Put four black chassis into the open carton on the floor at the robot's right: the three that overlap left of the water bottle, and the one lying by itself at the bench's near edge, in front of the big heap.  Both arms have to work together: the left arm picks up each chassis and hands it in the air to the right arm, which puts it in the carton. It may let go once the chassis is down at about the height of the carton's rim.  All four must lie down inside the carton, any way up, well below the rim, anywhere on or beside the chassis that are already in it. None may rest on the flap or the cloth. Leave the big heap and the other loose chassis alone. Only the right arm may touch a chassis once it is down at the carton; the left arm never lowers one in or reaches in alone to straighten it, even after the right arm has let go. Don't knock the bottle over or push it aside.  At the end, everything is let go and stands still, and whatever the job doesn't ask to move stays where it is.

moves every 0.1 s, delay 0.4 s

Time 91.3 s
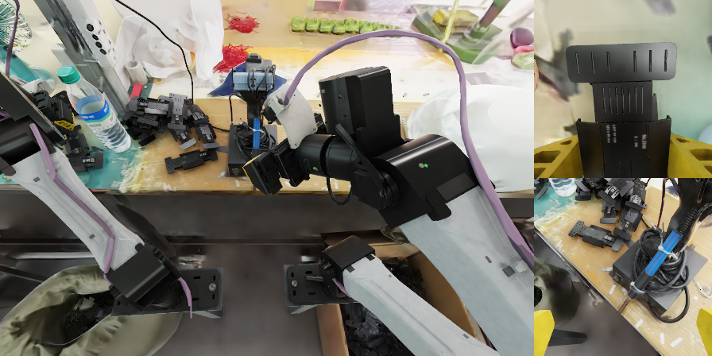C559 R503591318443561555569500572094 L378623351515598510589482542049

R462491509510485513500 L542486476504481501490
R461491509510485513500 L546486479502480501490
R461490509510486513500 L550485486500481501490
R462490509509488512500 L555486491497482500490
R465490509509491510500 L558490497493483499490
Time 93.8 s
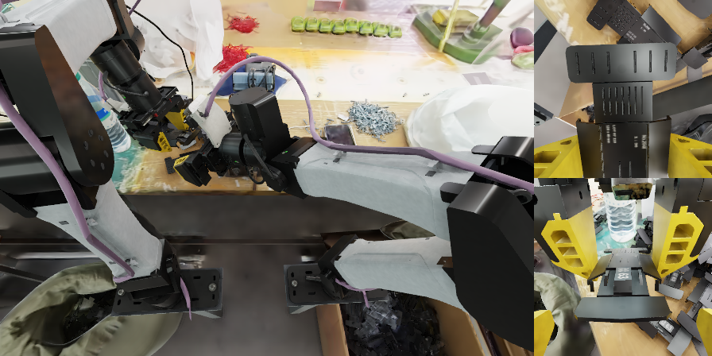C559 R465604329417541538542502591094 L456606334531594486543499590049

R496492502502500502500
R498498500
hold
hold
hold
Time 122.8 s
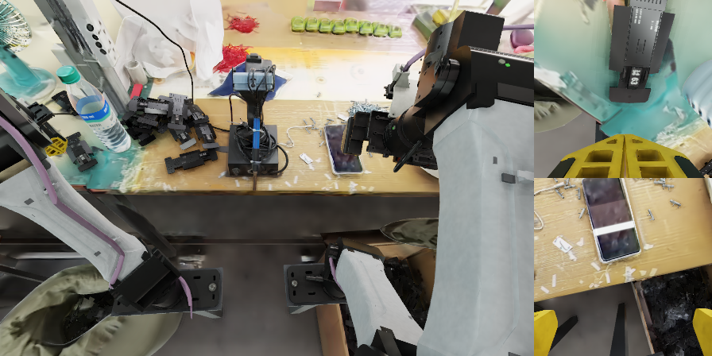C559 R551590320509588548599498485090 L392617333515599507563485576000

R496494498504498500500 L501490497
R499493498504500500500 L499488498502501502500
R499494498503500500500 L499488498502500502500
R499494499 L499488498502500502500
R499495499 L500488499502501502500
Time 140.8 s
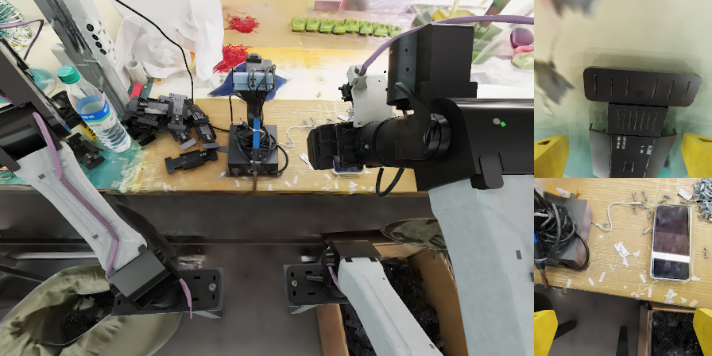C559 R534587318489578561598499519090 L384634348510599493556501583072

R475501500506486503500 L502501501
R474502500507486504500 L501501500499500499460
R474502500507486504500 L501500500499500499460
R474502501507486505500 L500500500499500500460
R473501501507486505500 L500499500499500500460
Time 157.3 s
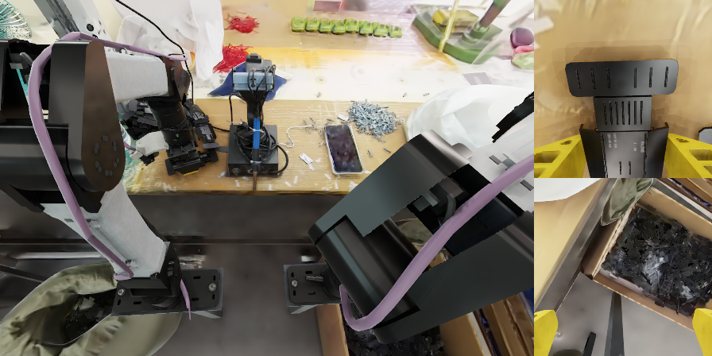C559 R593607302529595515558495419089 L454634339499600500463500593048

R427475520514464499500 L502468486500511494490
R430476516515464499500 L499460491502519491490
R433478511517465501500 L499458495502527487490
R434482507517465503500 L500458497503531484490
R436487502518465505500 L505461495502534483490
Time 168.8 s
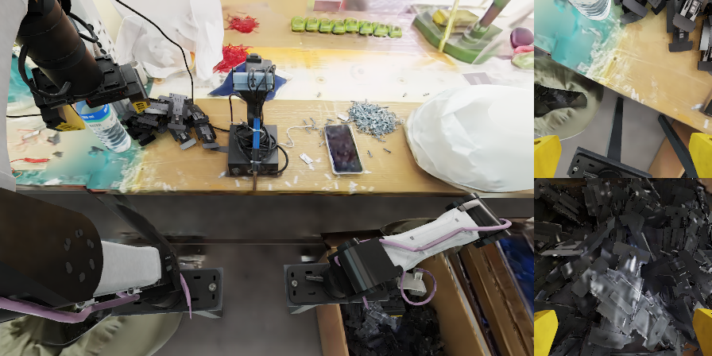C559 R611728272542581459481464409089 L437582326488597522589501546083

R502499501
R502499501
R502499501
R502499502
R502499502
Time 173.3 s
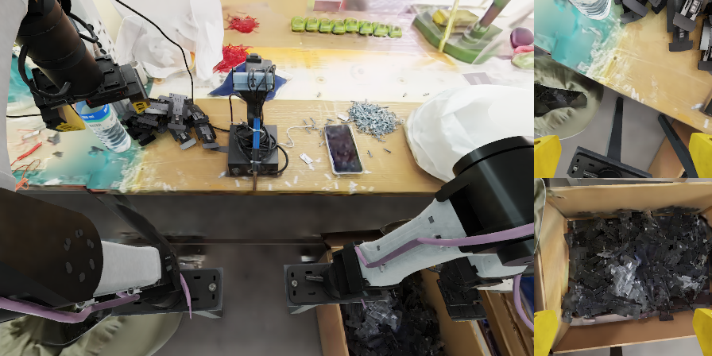C559 R612659271541591492500491400089 L437582326488597521589501546083

hold
hold
hold
hold
hold
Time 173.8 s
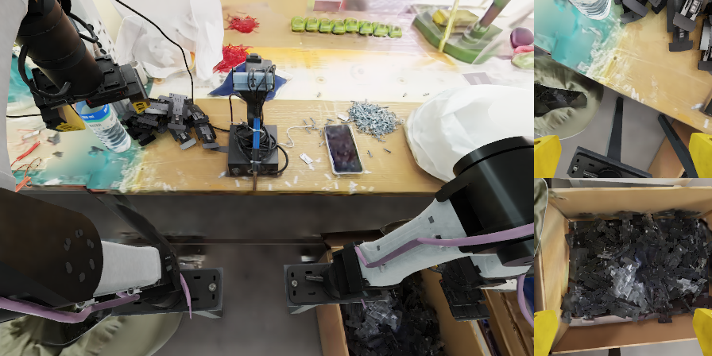C559 R613658271542591493502491400089 L437582326488597521589501546083

hold
hold
hold
hold
hold
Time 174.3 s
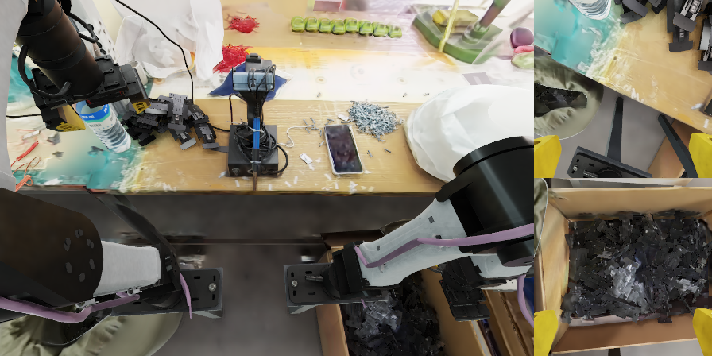C559 R613658271542591493502491400089 L437582326488597521589501546083

hold
hold
hold
hold
hold
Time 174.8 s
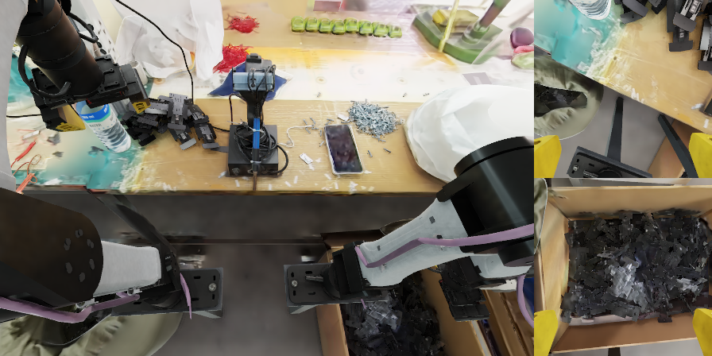C559 R613658271541591493502491400089 L437582326488597521589501546083

hold
hold
hold
hold
hold
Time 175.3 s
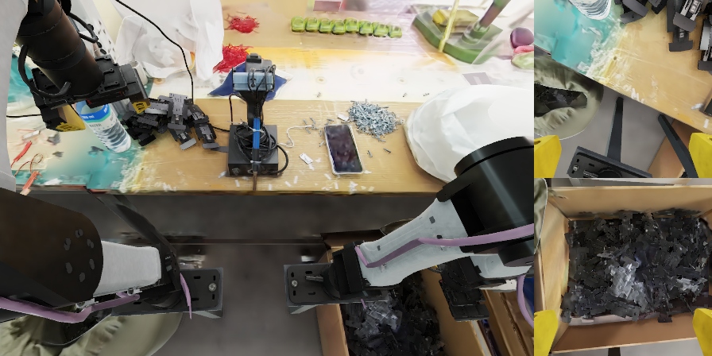C559 R613658271541591493502491400089 L437582326488597521589501546083

hold
hold
hold
hold
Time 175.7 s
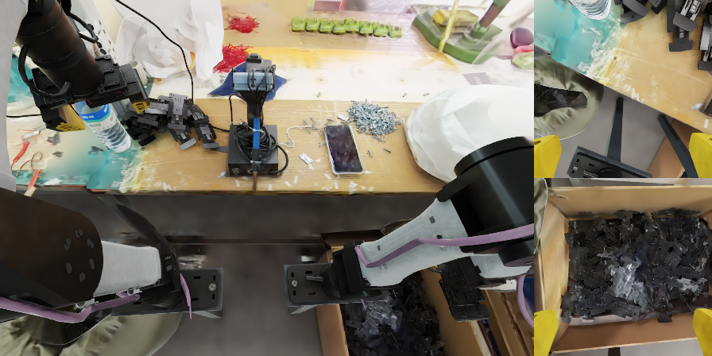C559 R613658271541591493502491400089 L437582326488597521589501546083

hold
hold
hold
hold
hold
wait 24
done
